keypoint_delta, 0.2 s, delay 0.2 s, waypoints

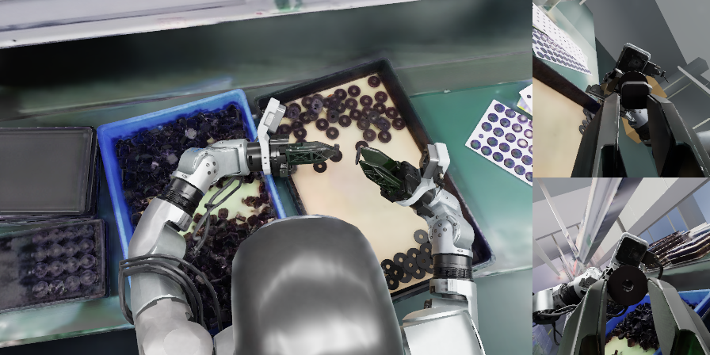R 161 572 241, -82 -43 37, 14 47 87, 27. L 105 570 252, 99 -14 2, -10 -78 -62, 18. Camera 756, 1 94 34, 100 -1 0

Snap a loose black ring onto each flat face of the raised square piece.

R499497502506509521498483475 L502501500501512509498484486
